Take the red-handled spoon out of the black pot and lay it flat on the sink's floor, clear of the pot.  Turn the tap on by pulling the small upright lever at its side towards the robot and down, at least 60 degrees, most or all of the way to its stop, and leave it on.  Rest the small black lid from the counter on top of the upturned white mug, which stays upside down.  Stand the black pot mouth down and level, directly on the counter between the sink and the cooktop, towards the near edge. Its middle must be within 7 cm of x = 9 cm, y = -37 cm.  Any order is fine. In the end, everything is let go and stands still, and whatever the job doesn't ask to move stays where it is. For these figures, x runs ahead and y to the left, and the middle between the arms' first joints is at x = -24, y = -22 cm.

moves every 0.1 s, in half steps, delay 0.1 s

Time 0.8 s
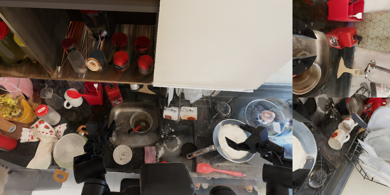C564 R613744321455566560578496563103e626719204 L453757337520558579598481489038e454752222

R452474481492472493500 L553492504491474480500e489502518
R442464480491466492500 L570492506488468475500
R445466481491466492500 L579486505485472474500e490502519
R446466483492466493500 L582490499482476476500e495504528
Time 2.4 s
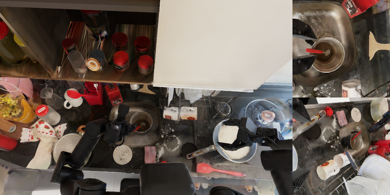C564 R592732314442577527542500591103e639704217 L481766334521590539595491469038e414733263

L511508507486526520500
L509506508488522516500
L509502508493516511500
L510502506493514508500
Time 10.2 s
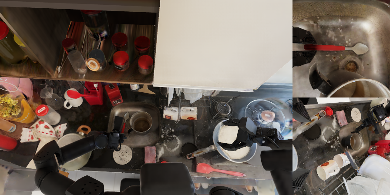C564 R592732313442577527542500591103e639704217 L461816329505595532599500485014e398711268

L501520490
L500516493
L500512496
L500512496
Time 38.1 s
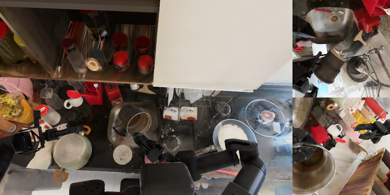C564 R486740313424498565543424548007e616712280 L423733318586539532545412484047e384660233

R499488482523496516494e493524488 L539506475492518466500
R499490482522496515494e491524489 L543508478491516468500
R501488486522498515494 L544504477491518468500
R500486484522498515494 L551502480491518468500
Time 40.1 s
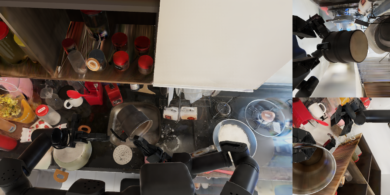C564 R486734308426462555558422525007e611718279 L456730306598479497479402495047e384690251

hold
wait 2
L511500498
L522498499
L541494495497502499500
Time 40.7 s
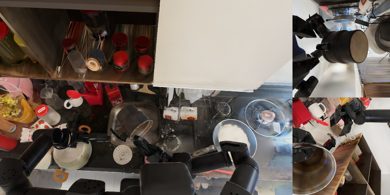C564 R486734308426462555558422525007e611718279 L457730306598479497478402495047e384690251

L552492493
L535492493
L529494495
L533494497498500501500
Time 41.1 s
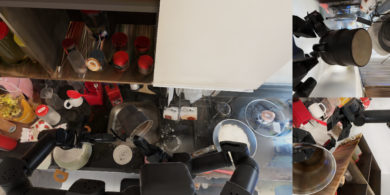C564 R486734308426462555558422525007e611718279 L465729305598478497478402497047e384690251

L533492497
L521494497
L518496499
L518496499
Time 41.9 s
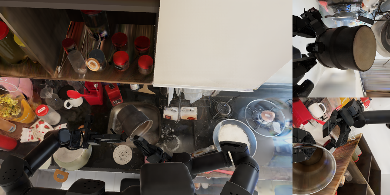C564 R486734308426462555558422525007e611718279 L474727304598479497479402498047e384690251

L510498501
L512496500
L509496499
L504498500499502498460
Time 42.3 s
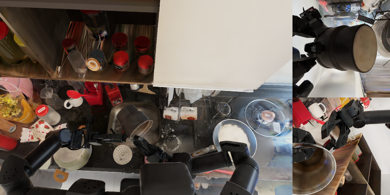C564 R486734308426462555558422525007e611718279 L476727304598479497478402498047e384691251

L501500502499500498460
L501500502500500500463
L499500503500500500480
L499500503500500500480
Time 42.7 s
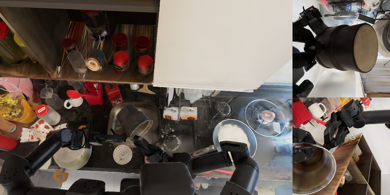C564 R487734308426462555558422525007e611718279 L476727304597478496478402499020e384691251

L498500501500500500480
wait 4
R500500500501500502534
R500500500501500502534
R498504501499500498527
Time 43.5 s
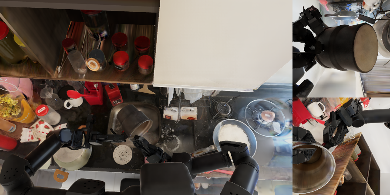C564 R486733307426461555559423525021e611718279 L476727304598478496478402499020e384691251

R501506502499500498511
R501504502
R501504502
hold
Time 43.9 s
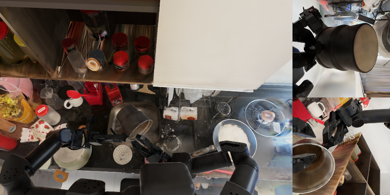C564 R486734307426461555558423525040e611718279 L476727304598478496478402499020e384691251

hold
R508504493
R515508489
R528516477
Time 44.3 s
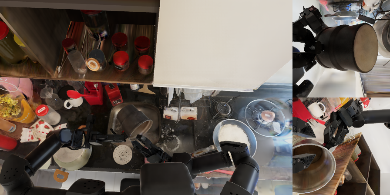C564 R487734307426461555558423525040e612718278 L476727304598478496478402499020e384691251

R539520468
R548524463
R551522464
R553508467497500499500 L505504501505500501490
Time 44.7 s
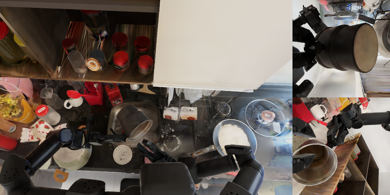C564 R496738301426461555559423524040e617717274 L476727304597478496478402499020e384691251

R554492473496500500500e549478458 L508508502510502506490
R555474480494498501500e556468454 L514518501518504511490
R556468486494500501500 L518524503524504514490
R555460487497500502500 L523526503530504515490
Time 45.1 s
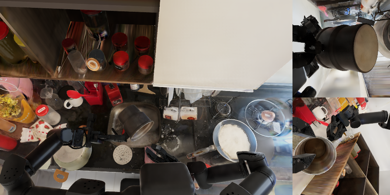C564 R507736296426463556559424527040e627712266 L478730304599485493484402489020e384692252

R555460487496498500500 L525528504532506519490
R556460486494498501500 L525528504532506519490
R557460488 L526528506532506516490
R555462487497500502500 L525530504532506516490
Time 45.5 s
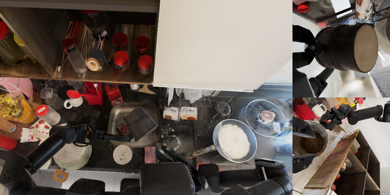C564 R518728293426464556559426531040e637701256 L483737305599501488497406467020e385692253

R556462489496500500500 L525528504533506518490
R553462488496498500500e530450416 L525528504532506519490
R551464492497500502500 L526528506531506517490
R538474494 L526528506532506516490
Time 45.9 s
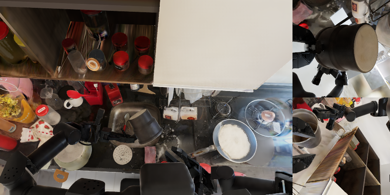C564 R530720290425465557560428534040e643691242 L487744306597518486508416446020e385692253

R524482493 L526528506533506518490
R510490497 L527528503532506519490
R502496499 L527526503532506516490
L528526505532506516490
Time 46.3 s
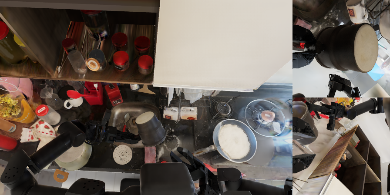C564 R534718289426465558561428535040e645687234 L493752308592537489517436425020e385693254

L527530503531506517490
L529528502531506517490
L527528503532506519490
L529528502533506518490
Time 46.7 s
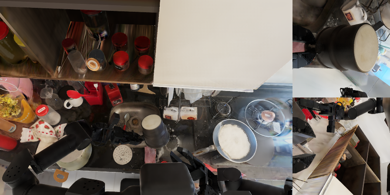C564 R534718289426465557560428534040e645687234 L497758309587550496521455413020e386695255

L529530502531506517490
L530530499530508515490
L528530500531508517490
L531530498529506518490
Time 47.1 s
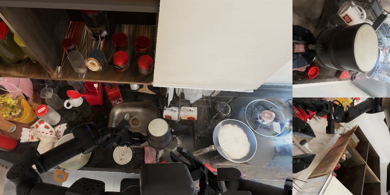C564 R534718289426465557560428534040e645687234 L501765311579561505522480405020e387698257

L534528499528506516490e518544508
L545528495519506510490e525554511
L554532490511502503490
L561536486
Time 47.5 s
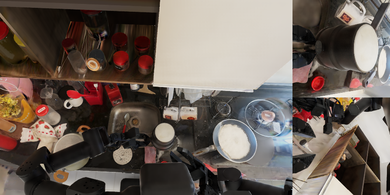C564 R534717289426465557560428534040e645687234 L508772311572568515521499402020e391706259

L564536484
L562536487
L552532491
L539524491
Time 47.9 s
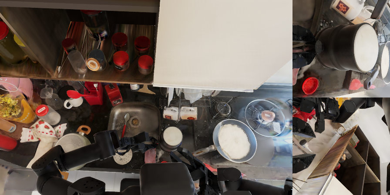C564 R534717289426465557560428534040e645687234 L519779309572568515520501402020e398717263

L529522495
L524524498
L520522498
L515518498
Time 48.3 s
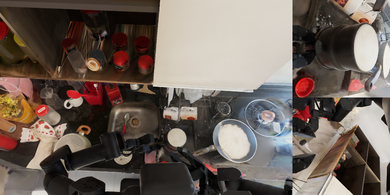C564 R534717289426465557560428534040e645687234 L525783308572567515520500402020e403722265

L511514498
L509510499e510516494
L509510499e510516494
L509512499
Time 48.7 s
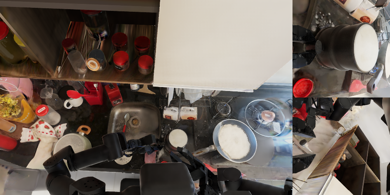C564 R534717289426465557560428534040e645687234 L526786308572567515520500402020e405724264

L507512500
L508510498
L506508499
L504504500
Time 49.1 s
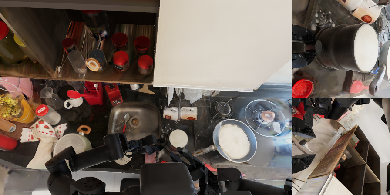C564 R534717289426465557560428534040e645687234 L527788308572568515520500402020e406726264

hold
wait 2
L503504501
L502510499501500502490
L501512497
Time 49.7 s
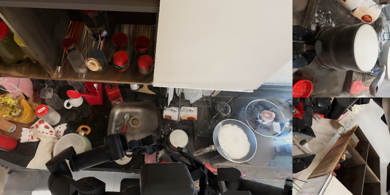C564 R534717289426465557560428534040e645687234 L528789308572567515520501402020e406726264

L502512499
L500512500
L500508500
L500508500
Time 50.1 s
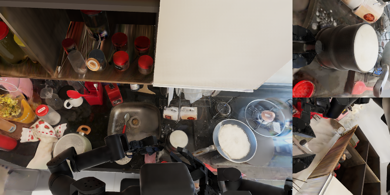C564 R534717289426465557560428534040e645687234 L528791308572568515520501402020e407727264

L500510500
L499512498
L497514499
L500500500500500500490
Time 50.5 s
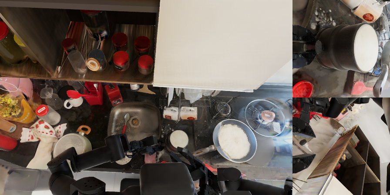C564 R534717289426465557560428534040e645687234 L529791308573567515520501402020e407727264

L500500500
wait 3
L498502501500500500524
L498502501500500500524
L498502501500500500521
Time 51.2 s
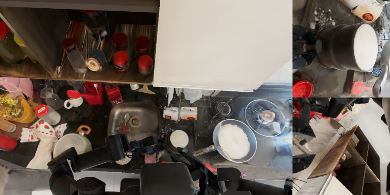C564 R534717289426465557560428534040e645687234 L529791308573567515520501402028e407727264

L497502499500500500509
hold
hold
hold
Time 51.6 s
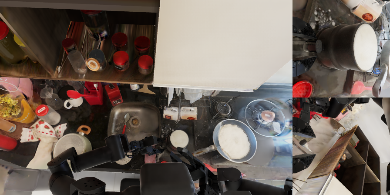C564 R534717289426465557560428534040e645687234 L529791308573567515520501402043e406726263

hold
L490494499
L482484497
L465464492
L453452490502498499500
L450446497504488495500
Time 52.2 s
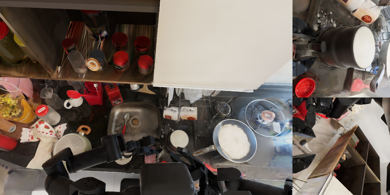C564 R534717289426465557560428534040e645687234 L524786307573566515520501402043e402723262

L453444499505480493500
L460448498505474488500
L464450502506470487500
L467454498505468485500
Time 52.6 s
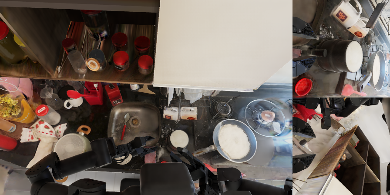C564 R534717289426465557560428534040e645687234 L515773309574559533539504408043e392712253

L469452499505468485500
L467456496504470486500
L470452496505470485500
L471458503505468485500e487478470
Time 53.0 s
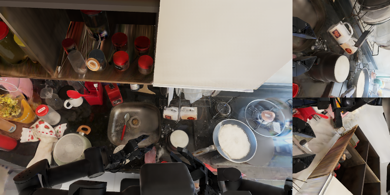C564 R534717289426465557560428534040e645687234 L509762311570549552558503418043e388705247

L475460505505470485500e494492473
L482470517509470488500
L490476531513470490500
L500480544516470488500
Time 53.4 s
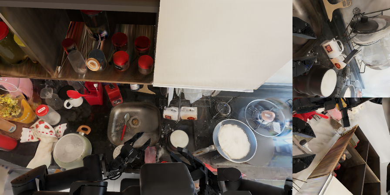C564 R534717289426465557560428534040e645687234 L504753316558536573577504436043e388707242

L502484555516470488500
L504488558516468488500
L503484561517468490500
L504486558517470490500
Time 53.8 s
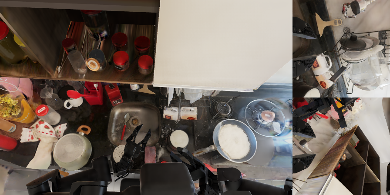C564 R534717289426465557560428534040e645687234 L503750329542522588590506456043e397722240

L503484561519470489500
L503484561517470490500
L503482561517468490500
L504482562519468489500e592568500
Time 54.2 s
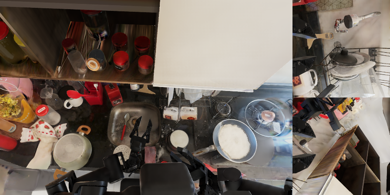C564 R534717289426465557560428534040e645687234 L502747340524508597597505476043e409735240

L506484561519470489500e596560502
L499486563516472491500
L499484565515476494500
L497480571516482495500
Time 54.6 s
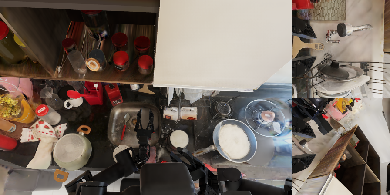C564 R534717289426465557560428534040e645687234 L502745352504495600600502497043e426746242

L497484571514486496500
L496484569512488500500
L498484561510490501500e548508530
L499486547509494499500e538506522
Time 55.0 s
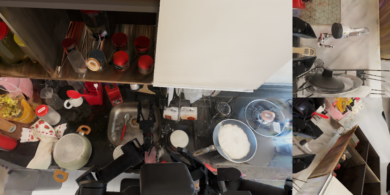C564 R534717289426465557560428534040e645687234 L501742366494486599600501506043e436749250

L498492536506494499500
L497492532506494499500
L498490529506496499500
L498492524
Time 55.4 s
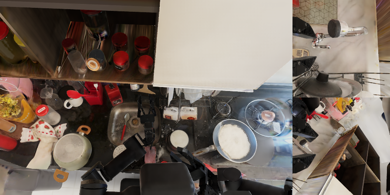C564 R534717289426465557560428534040e645687234 L500741373490481598599501510043e442749254

L499494519503498501500
L501494513
L500494512502498499500
L500494512503496498500e500492523
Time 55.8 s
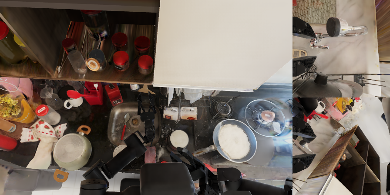C564 R534717289426465557560428534040e645687234 L500740376489479597599501511043e444749256

L500494512e499492526
L504492514
L499494510
L500498504
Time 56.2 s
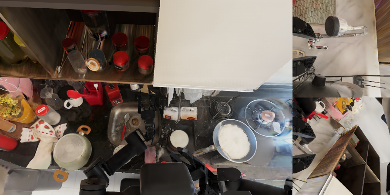C564 R534717289426465557560428534040e645687234 L500740378487478597599500513043e444748260

hold
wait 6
L499496514
L497494527
L491484549
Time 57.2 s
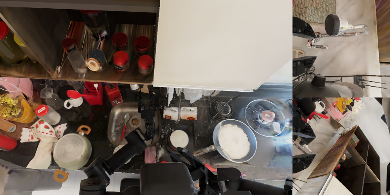C564 R534717289426465557560428534040e645687234 L500740380488478597599500513043e445748261

L489480562503498501500
L487474570
L490478571
L490476566
